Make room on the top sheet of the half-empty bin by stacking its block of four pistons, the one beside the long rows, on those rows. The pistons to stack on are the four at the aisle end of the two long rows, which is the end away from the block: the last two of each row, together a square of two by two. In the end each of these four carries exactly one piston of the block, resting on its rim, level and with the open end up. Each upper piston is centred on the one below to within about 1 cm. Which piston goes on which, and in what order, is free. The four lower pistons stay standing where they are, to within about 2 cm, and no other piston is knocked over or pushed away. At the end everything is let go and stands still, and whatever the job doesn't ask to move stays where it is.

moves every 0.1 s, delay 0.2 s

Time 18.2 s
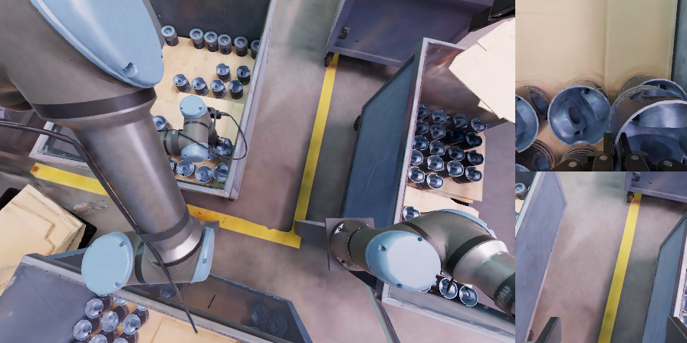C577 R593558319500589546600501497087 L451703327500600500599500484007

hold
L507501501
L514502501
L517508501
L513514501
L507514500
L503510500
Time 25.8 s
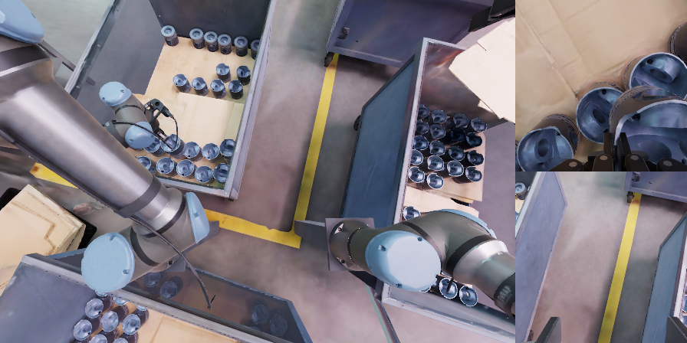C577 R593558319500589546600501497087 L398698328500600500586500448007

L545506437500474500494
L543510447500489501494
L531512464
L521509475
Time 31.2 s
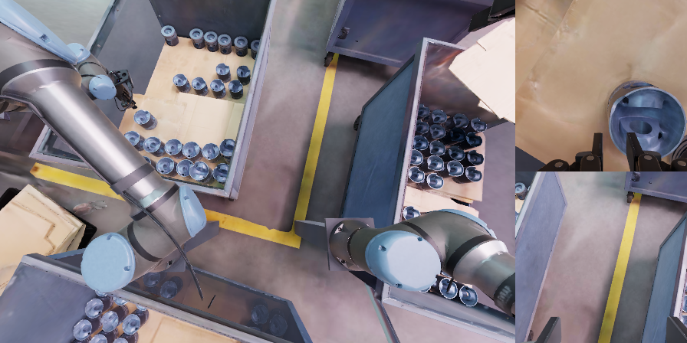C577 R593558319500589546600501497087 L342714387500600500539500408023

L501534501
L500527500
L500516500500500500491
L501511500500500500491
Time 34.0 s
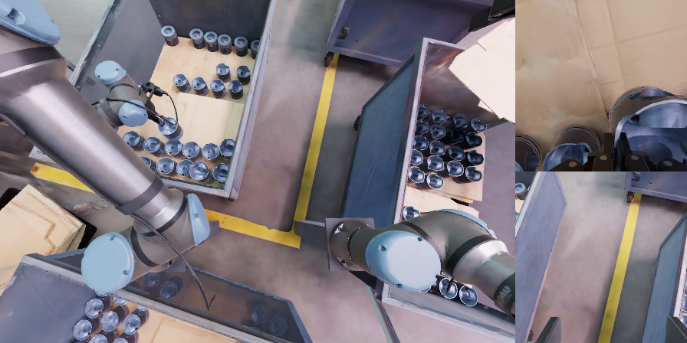C577 R593558319500589546600501497087 L395698348501600500594499467007

L565505462501489500493
L560510467501496500493
L542512478
L528511484
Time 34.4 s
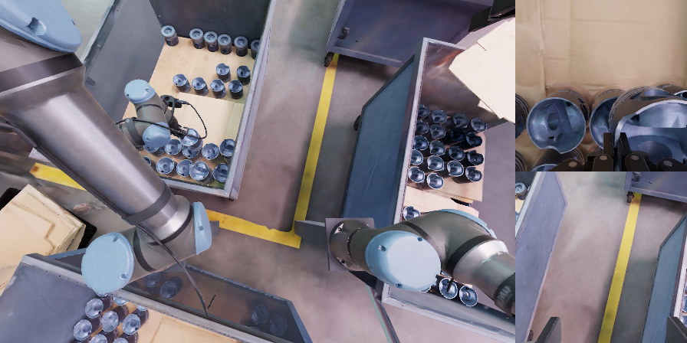C577 R593558319500589546600501497087 L418699334500600500599500484007

L511505494
L506502497
hold
hold
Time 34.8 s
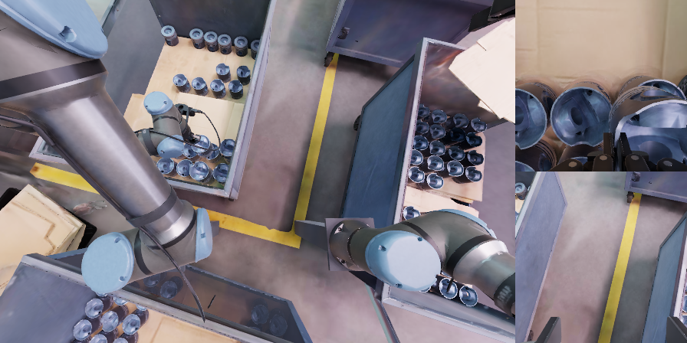C577 R593558319500589546600501497087 L425702330500600500599500483007

L507501500
L513503500
L515510500
L512515500
L506514500
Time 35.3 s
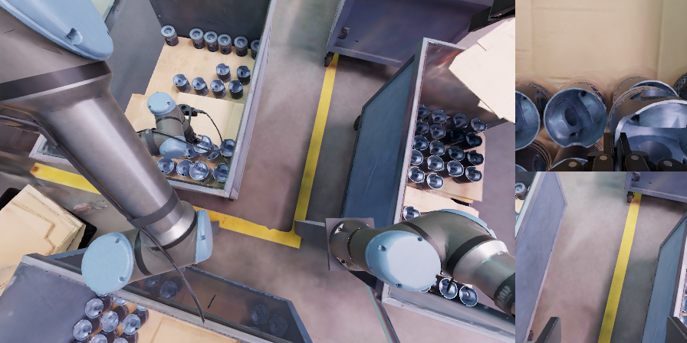C577 R593558319500589546600501497087 L429703330500600500599500483007

L503510500
L500505501500499500516
L500503500500499500516
L500500501500500500516
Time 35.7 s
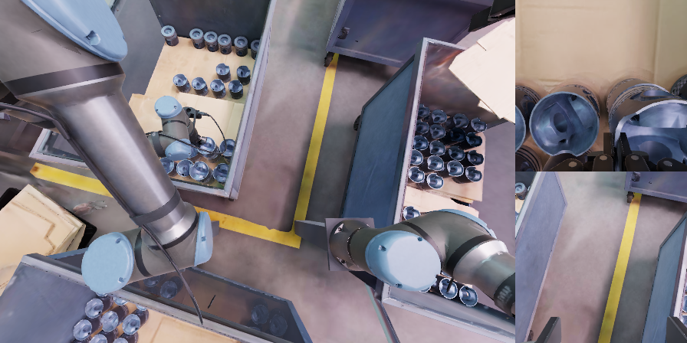C577 R593558319500589546600501497087 L430708329500600500599500484007

L500500499500500500506
hold
hold
hold
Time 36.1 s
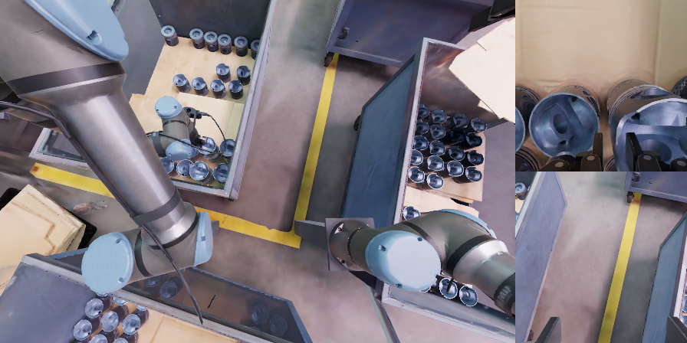C577 R593558319500589546600501497087 L430708330500600500599500484023

L500491500
L500482500
L500457499
L500440497
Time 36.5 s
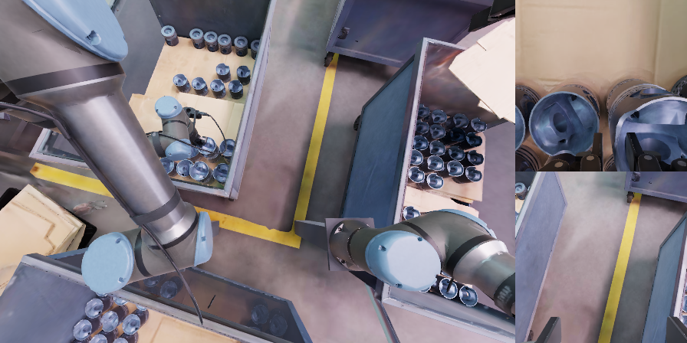C577 R593558319500589546600501497087 L430705330500600500599500484023

L501423493500500501540
L502420488500500500540
L503421484500500500540
L503426483501500500540
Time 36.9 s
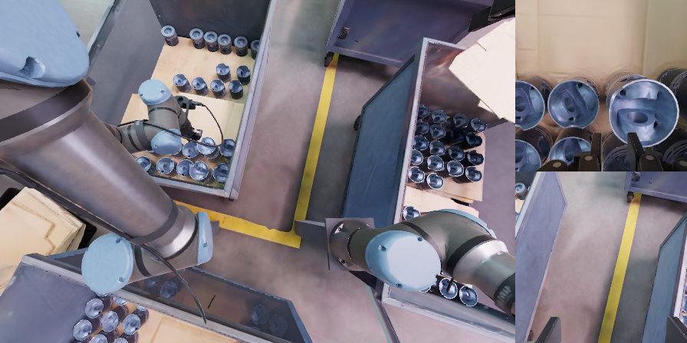C577 R593558319500589546600501497087 L431681327500600499599500484037

L502447488501500501538
L501464492500500500526
L500485497500500500515
L500492499
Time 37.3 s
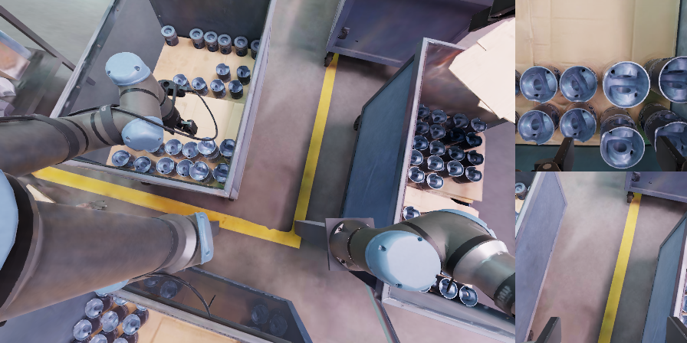C577 R593558319500589546600501497087 L432660322500600500599500484084

hold
hold
hold
hold
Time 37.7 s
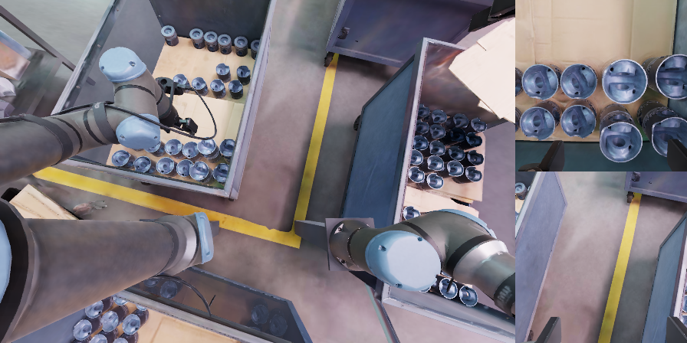C577 R593558319500589546600501497087 L432658322500600500599500484087

hold
hold
hold
hold
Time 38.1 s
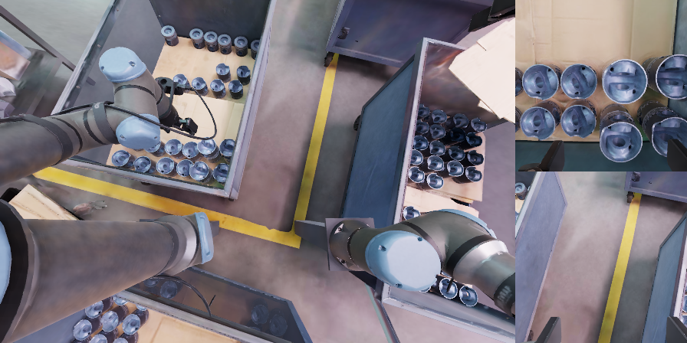C577 R593558319500589546600501497087 L432658322500600500599500484087

hold
hold
hold
hold
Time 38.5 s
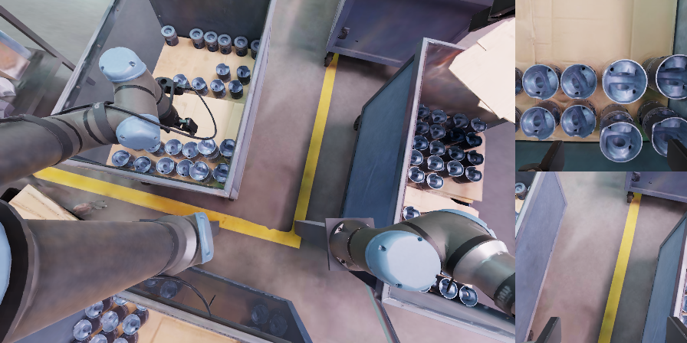C577 R593558319500589546600501497087 L432658322500600500599500484087

hold
hold
